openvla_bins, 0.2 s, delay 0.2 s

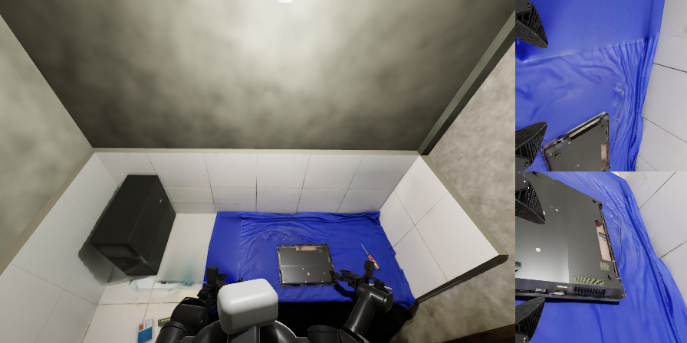R 443 574 1254, -55 -4 83, 81 21 54, 92. L -118 556 1152, 45 -4 89, 89 0 -45, 92. Camera 1367, 1 -70 -72

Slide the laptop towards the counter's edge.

128 128 128 128 128 128 255 168 127 142 123 133 122 255
